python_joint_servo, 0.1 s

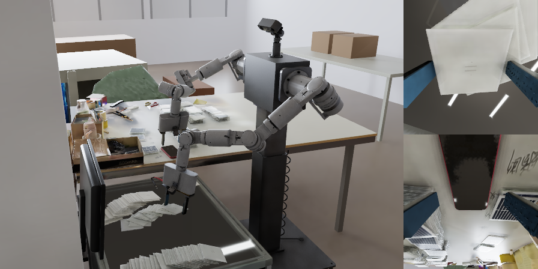R joints -29 79 33 -75 39 117 -51, 445 -306 132, 4 -31 -95, 99 11 0, 89. L joints -135 -102 146 -43 -23 75 -82, 572 195 22, 17 1 -99, 57 -82 9, 94. Camera 985 1678 921, -32 -88 -34, -94 34 0
right.servo_j([-0.513, 1.374, 0.578, -1.301, 0.681, 2.037, -0.898])
right.gripper.move(0.089)
left.servo_j([-2.362, -1.783, 2.547, -0.749, -0.404, 1.313, -1.436])
left.gripper.move(0.094)

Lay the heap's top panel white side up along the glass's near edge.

left.servo_j([-2.367, -1.794, 2.545, -0.721, -0.406, 1.298, -1.430])
left.gripper.move(0.093)
